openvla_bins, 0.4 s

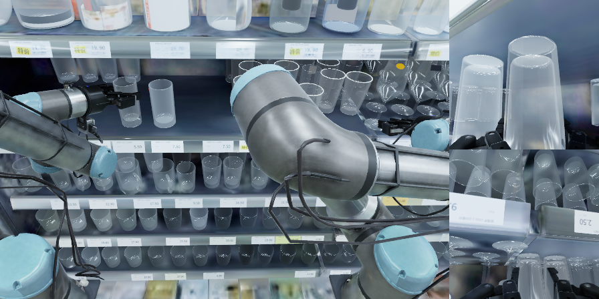R 474 -77 905, -25 -21 95, -96 16 -22, 36. L -283 -171 932, 52 -29 80, -84 -36 42, 66. Camera 557, 2 -78 -62

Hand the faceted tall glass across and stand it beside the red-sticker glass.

135 125 132 127 131 132 107 128 128 128 128 128 128 76
